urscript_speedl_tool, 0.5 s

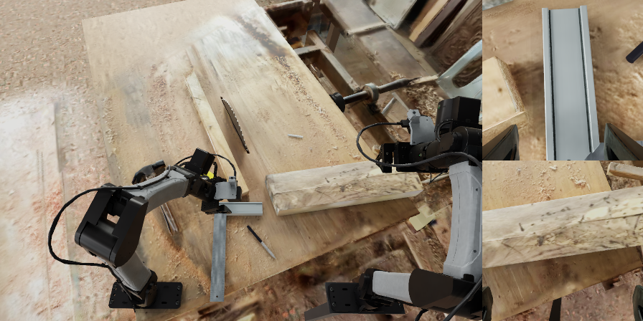R 392 607 379, -3 89 45, 100 2 1, 98. L -43 861 378, 59 81 3, -4 6 -100, 58. Camera 908, 0 85 53, 100 0 0

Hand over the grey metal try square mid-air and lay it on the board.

speedl(in_tool([0.000, 0.000, 0.000, 0.00, 0.00, 0.00]), a=5) # right
rq_move(0) # right
speedl(in_tool([0.000, 0.003, 0.038, 0.00, 0.00, 0.00]), a=5) # left
rq_move(206) # left
